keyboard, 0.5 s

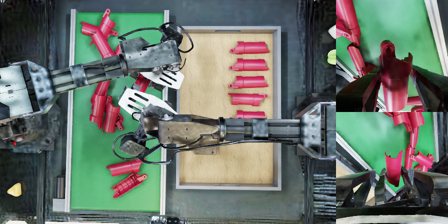R -82 700 59, -31 89 34, -78 -44 43, 58. L -88 757 111, -35 93 -9, 86 28 -43, 34. Camera 885, -3 100 3, 100 3 0

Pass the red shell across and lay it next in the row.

L> a1 r1 x34
